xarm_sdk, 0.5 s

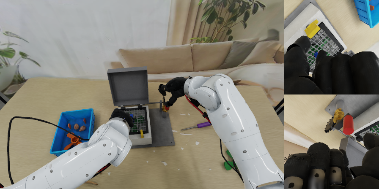R 541 -104 195, -7 42 -90, -98 -18 -1, 39, tips -23 -105 223, -16 -165 199, -1 -115 125, 6 -114 112, 16 -123 109. L 417 94 141, 1 1 -100, 100 7 1, 25, tips -5 129 207, 4 158 192, 0 121 121, 2 119 99, 18 123 95. Camera 87 -23 721, 68 5 -74, 1 -100 -5
right.set_servo_cartesian([541.1, -104.0, 195.3, -179.6, 25.5, -79.6])
right.set_gripper_position(357)
right.move_thumb(-23.3, -105.2, 223.3)
right.move_index(-16.5, -165.0, 199.1)
right.move_middle(-1.3, -115.2, 124.8)
right.move_ring(6.2, -114.2, 111.7)
right.move_little(15.5, -123.2, 108.5)
left.set_servo_cartesian([417.2, 94.3, 140.7, 179.7, -0.3, 93.7])
left.set_gripper_position(216)
left.move_thumb(-5.1, 129.5, 207.3)
left.move_index(4.1, 157.7, 191.9)
left.move_middle(-0.3, 121.4, 120.7)
left.move_ring(1.9, 118.6, 98.9)
left.move_little(18.4, 122.6, 95.4)

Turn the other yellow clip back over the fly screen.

right.set_servo_cartesian([541.2, -104.1, 195.4, -179.6, 25.5, -79.6])
right.set_gripper_position(383)
right.move_thumb(-22.7, -105.6, 223.3)
right.move_index(-16.2, -164.6, 198.9)
right.move_ring(6.1, -114.2, 111.5)
left.set_servo_cartesian([416.7, 97.1, 110.7, 179.7, -0.4, 93.9])
left.set_gripper_position(243)
left.move_thumb(-4.2, 130.1, 207.0)
left.move_index(4.5, 156.8, 191.4)
left.move_middle(-0.2, 121.4, 120.8)
